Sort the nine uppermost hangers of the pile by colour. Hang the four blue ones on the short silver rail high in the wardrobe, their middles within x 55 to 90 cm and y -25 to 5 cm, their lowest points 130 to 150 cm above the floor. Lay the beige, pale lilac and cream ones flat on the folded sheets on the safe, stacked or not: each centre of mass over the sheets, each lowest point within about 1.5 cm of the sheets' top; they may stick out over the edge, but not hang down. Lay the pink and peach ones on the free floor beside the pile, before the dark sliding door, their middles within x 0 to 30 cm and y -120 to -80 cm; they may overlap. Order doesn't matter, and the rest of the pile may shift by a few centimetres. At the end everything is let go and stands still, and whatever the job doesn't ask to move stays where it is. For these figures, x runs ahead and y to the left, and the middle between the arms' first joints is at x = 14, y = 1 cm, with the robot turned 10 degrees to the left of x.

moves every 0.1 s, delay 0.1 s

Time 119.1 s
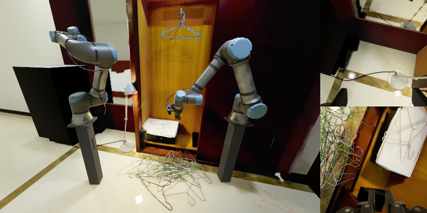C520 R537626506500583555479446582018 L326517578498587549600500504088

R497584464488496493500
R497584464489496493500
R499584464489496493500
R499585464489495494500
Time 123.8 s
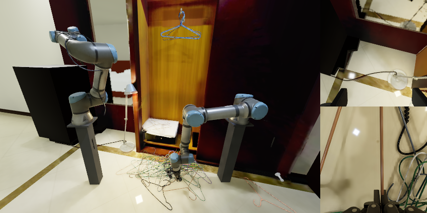C520 R545762469514598514455494589004 L326517578498587549600500504088

R497450500
R497470500
R497486500
R498499500
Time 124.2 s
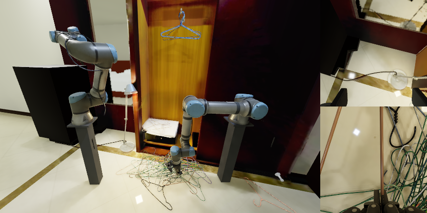C520 R544747469513598514455494589004 L326517578498587549600500504088

hold
hold
R509487491499499502496
R519474483498498504496
R535462470496497506496
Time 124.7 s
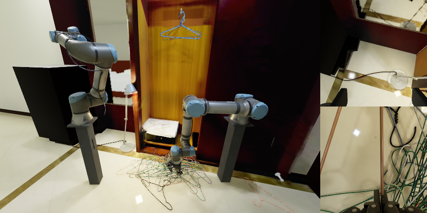C520 R546744468512598513454494589004 L326517578498587549600500504088

R544460465496497506496
R556466459497496505496
R560472459498495504496
R565481458498494503496
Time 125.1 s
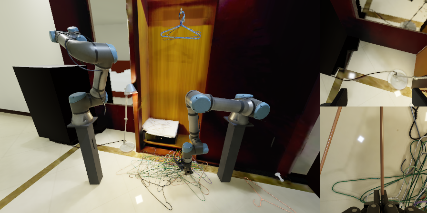C520 R563731455505599510450494587004 L326517578498587549600500504088

R566485459499494502496
R568493460500494501496
R571499462500493500496
R573504465500492500496
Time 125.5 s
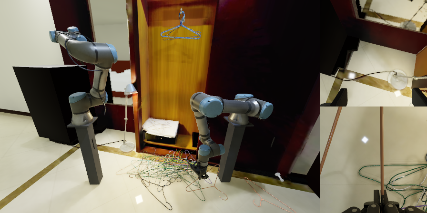C520 R588727440502600509444494583004 L326517578498587549600500504088

R574507467500492499496
R575510470501492499496
R575512472501491499496
R577514476500490499496
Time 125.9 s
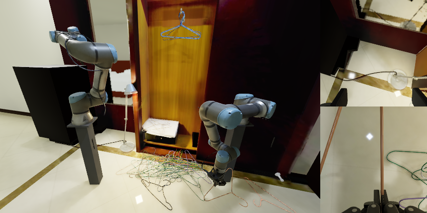C520 R614729428501600509436494576004 L326517578498587549600500504088

R577515480500489499496
R578516486500487499496
R578517490501485500496
R578518496500483499496
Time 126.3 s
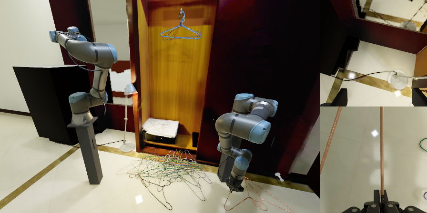C520 R642734421501600509425494566004 L326517578498587549600500504088

R579519501500482499496
R578520507499481499496
R578521510499481500496
R576521514499480499496
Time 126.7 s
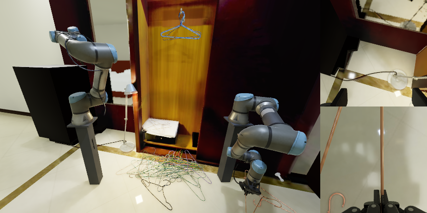C520 R671741422499600509412495546004 L326517578498587549600500504088

R576522515499479499496
R575523518498478499496
R575524520497477499496
R573526522497478498496
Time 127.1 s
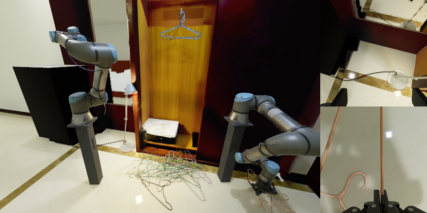C520 R699749427498600506402497521004 L326517578498587549600500504088

R572527523497478498496
R569532523497479498496
R566535523496479499496
R548541517497485499496
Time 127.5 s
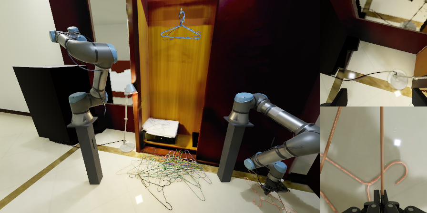C520 R725760435500600501400500493004 L326517578498587549600500504088

R531542512498490500496
R510539506499496500496
R504534505
R498526503
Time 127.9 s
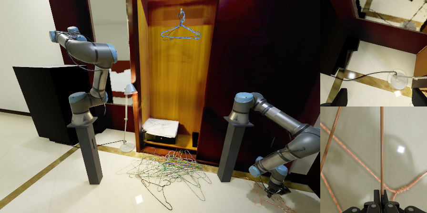C520 R736774439501600498402500481004 L326517578498587549600500504088

R499521501
R499514501
R499511501
R499507502
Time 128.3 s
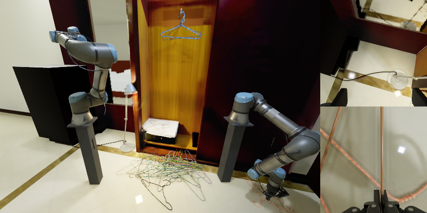C520 R736781439501600498402500481004 L326517578498587549600500504088

R499504502
R499502502501500500514
R499502501501500500514
R499501501501500500514
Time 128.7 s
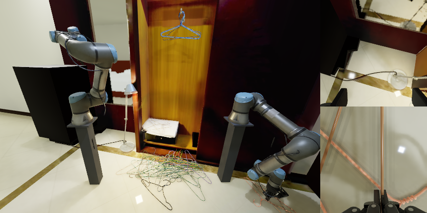C520 R736782439501600499402500481010 L326517578498587549600500504088

hold
R499501502
hold
hold
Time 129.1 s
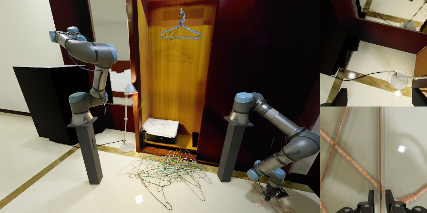C520 R736782439501600499402500481018 L326517578498587549600500504088

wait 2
R500490500
R500479500
R501463499
R501455497
R501445498499500500540
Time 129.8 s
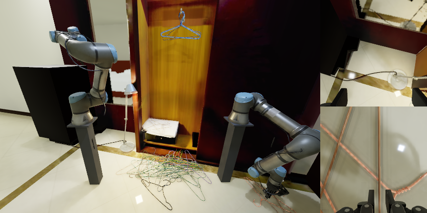C520 R735774440500600500402500481018 L326517578498587549600500504088

R501440498499500500540
R502445497499500500540
R501454497499500500540
R501475497499500500540
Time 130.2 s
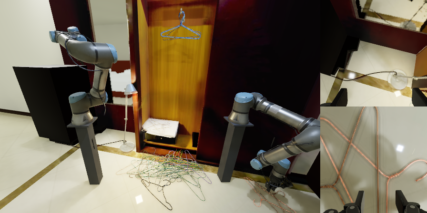C520 R735754440500600499402500481053 L326517578498587549600500504088

R501489498500500500528
R501500498500500500515
hold
R501499498
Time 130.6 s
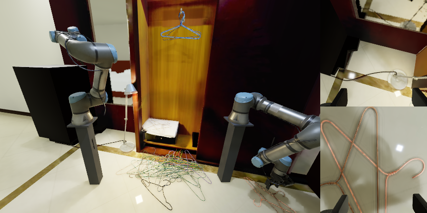C520 R735750440500600500402500481087 L326517578498587549600500504088

R501499498
hold
hold
hold
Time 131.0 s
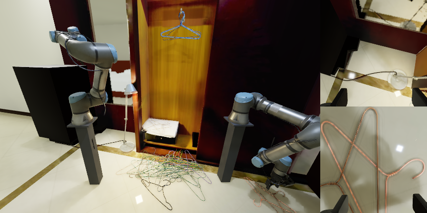C520 R735750439500600499402500481087 L326517578498587549600500504088

hold
hold
hold
hold
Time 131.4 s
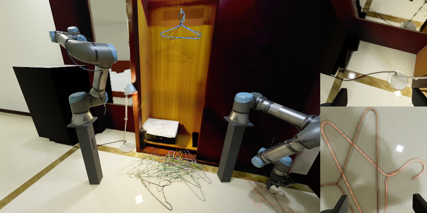C520 R735750439500600499402500481087 L326517578498587549600500504088

hold
hold
hold
hold
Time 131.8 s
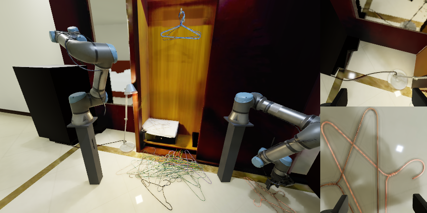C520 R735750439500600499402500481087 L326517578498587549600500504088

done
